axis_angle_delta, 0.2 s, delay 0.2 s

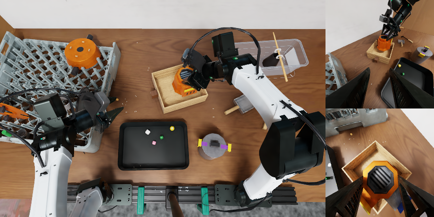R 427 -58 139, 28 57 -77, 90 -44 0, 68. L 280 187 208, 57 -73 -37, -79 -62 1, 39. Camera 64 35 789, 33 1 -94, 1 -100 0

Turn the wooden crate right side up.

right position: -0.4 -1.9 -2.7; rotation: -0.06 0.23 -0.97 0.8; gripper: 2.7
left rotation: 0.32 -0.95 -0.01 0.1; gripper: 4.0
